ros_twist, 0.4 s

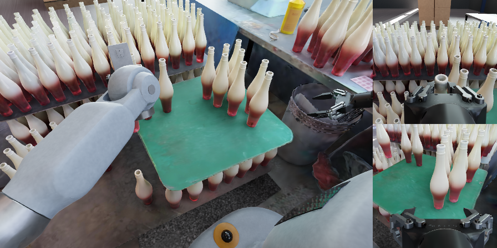R 304 -444 207, 75 32 -58, 39 -92 0, 102. L 695 96 325, 89 -16 -44, -17 -98 0, 28. Camera 107 237 705, 56 -38 -74, -56 -83 0

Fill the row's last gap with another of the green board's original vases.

right_twist: {linear: {x: 0.000, y: 0.000, z: 0.000}, angular: {x: 0.00, y: 0.00, z: 0.00}}
right_gripper: {position: 0.102}
left_twist: {linear: {x: 0.022, y: 0.141, z: -0.039}, angular: {x: -0.02, y: -0.01, z: 0.17}}
left_gripper: {position: 0.000}
